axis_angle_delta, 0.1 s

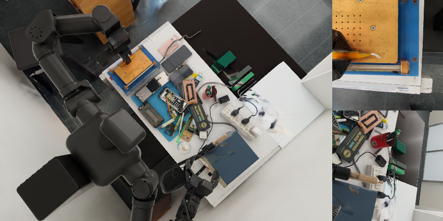R 263 -323 273, 76 25 -60, 30 -95 -2, 103. L 290 327 124, -3 0 -100, -3 100 1, 11. Camera 190 -130 1224, 8 10 -99, 77 -64 0

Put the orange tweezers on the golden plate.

left position: 0.0 0.0 0.0; rotation: -0.20 0.23 0.95 0.1; gripper: 2.3
